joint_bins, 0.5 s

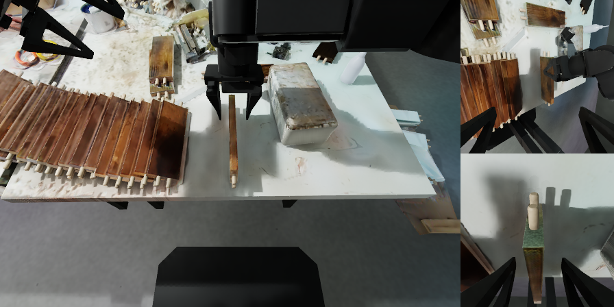R joints -84 6 95 -87 -118 -80 74, 504 21 53, -30 0 -95, 0 -100 1, 53. L joints 67 -58 -46 115 117 55 -75, 512 215 217, 14 -61 -78, -3 -79 61, 95. Torso joints 140. Base. Camera 219 27 382, 50 0 -87, 0 -100 0

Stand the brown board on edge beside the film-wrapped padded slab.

105 128 128 125 122 124 141 226 128 128 128 128 128 128 128 247 128 128 128 128
